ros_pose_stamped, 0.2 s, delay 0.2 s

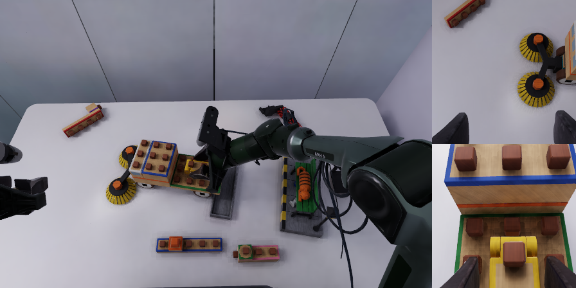R 332 8 107, 12 71 -70, 98 -18 -1, 44. L 210 295 278, 70 -5 -72, -5 -100 2, 59. Camera 2 -33 704, 55 -1 -83, -2 -100 0
right_pose: {position: {x: 0.3324, y: 0.0078, z: 0.1069}, orientation: {x: -0.708, y: -0.589, z: -0.296, w: 0.253}}
right_gripper: {position: 0.0436}
left_pose: {position: {x: 0.2097, y: 0.2947, z: 0.2775}, orientation: {x: 0.926, y: -0.020, z: 0.377, w: 0.020}}
left_gripper: {position: 0.0591}

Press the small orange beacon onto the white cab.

right_pose: {position: {x: 0.3330, y: 0.0059, z: 0.1026}, orientation: {x: -0.710, y: -0.590, z: -0.293, w: 0.248}}
right_gripper: {position: 0.0457}
left_pose: {position: {x: 0.2097, y: 0.2946, z: 0.2776}, orientation: {x: 0.926, y: -0.020, z: 0.377, w: 0.021}}
left_gripper: {position: 0.0589}
